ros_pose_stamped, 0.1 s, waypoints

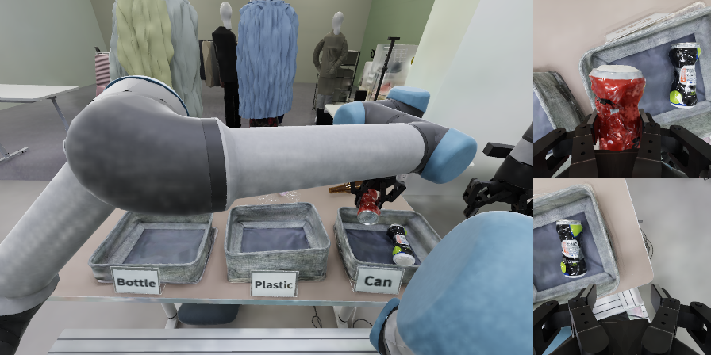R 296 -548 220, 0 0 -100, -36 -93 0, 62. L 390 -307 183, 0 0 -100, -36 -93 0, 40. Camera -59 0 566, 83 -4 -55, -2 -100 3
right_pose: {position: {x: 0.2959, y: -0.5476, z: 0.2203}, orientation: {x: 0.983, y: -0.185, z: -0.001, w: 0.001}}
right_gripper: {position: 0.0619}
left_pose: {position: {x: 0.3897, y: -0.3071, z: 0.1827}, orientation: {x: 0.983, y: -0.182, z: 0.002, w: 0.001}}
left_gripper: {position: 0.0403}

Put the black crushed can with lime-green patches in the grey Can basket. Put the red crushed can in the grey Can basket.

right_pose: {position: {x: 0.2917, y: -0.5538, z: 0.2241}, orientation: {x: 0.983, y: -0.186, z: 0.001, w: 0.002}}
right_gripper: {position: 0.0621}
left_pose: {position: {x: 0.3751, y: -0.3386, z: 0.1477}, orientation: {x: 0.983, y: -0.182, z: 0.000, w: -0.002}}
left_gripper: {position: 0.0409}
